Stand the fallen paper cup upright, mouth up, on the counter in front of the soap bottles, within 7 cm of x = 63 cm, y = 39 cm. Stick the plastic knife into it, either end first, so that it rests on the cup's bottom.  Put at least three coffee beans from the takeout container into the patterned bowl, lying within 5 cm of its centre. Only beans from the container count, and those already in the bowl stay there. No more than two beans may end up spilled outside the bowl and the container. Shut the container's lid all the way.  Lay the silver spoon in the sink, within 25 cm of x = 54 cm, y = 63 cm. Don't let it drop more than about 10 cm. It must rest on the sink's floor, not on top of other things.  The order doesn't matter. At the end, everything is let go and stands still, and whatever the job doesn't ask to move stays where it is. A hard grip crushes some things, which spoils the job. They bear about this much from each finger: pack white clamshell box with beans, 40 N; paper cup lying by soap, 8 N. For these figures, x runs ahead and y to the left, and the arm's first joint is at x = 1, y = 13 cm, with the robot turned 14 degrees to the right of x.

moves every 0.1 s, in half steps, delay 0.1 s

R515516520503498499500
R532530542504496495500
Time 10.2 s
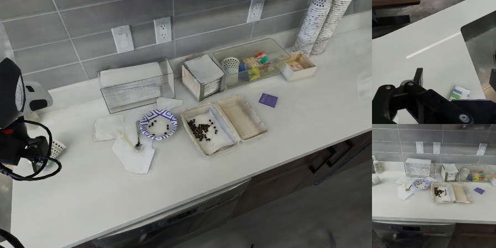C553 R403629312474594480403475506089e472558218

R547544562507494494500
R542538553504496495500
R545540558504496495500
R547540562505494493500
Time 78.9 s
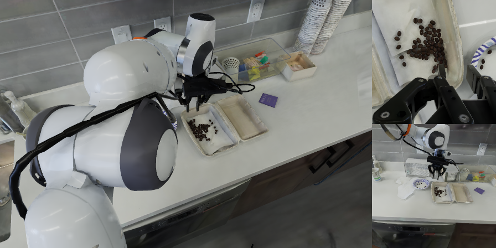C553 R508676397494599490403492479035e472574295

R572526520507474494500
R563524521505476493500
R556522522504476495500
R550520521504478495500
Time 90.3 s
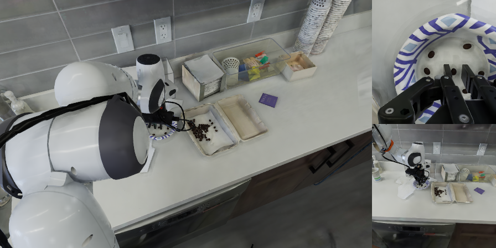C553 R472703396499600501400498509021e461575295

R585412484496496498500
R592428479496494500500
R597454476494492499500
R596472478494490499500
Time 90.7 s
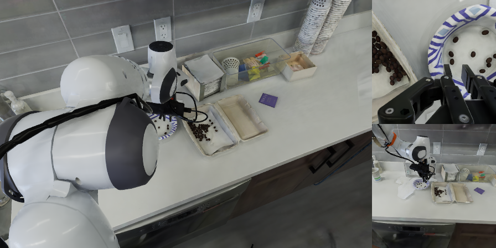C553 R484692398498600503401498510021e466572292

R598484479494490498500
R569490482494490498500
R568492484494490499500
R571492487494490499500
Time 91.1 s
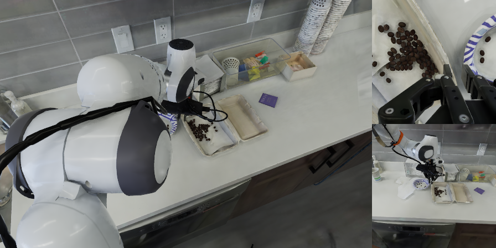C553 R498690396499600502400498509021e470571291

R585492489494490499500
R569494491496492500500
R575496493496492500500
R577498494496490500500e512516518
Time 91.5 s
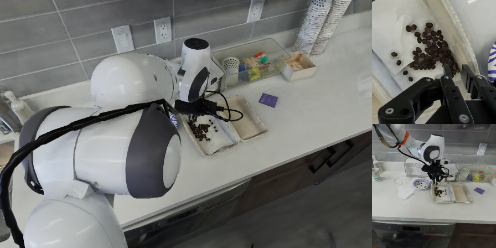C553 R509689395499600502400499507021e473572292

R580498495496490500500e513518521
R564500497496492500500
R555500500495492502500
R544500499497492503500
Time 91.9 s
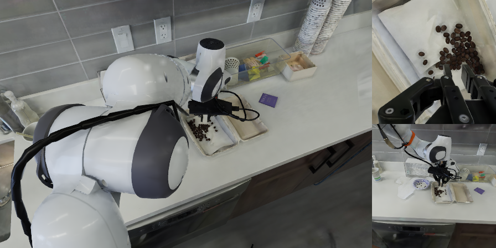C553 R521688394501600502400501504021e476573293

R539500501496492505500
R535498500496494505500
R530498500496494505500
R524498500497494503500
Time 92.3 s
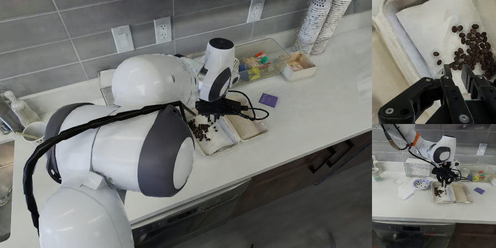C553 R527688394501600501400501503021e478574294

R520500500498496504500
R517500501498496504500
R518498499498496506500
R518498499496494505500
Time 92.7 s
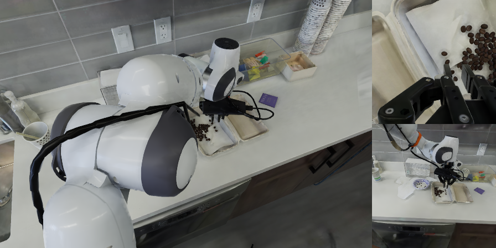C553 R530688394501600501400501503021e479575295

R512498498496494505500
R506500501497496503500
hold
hold
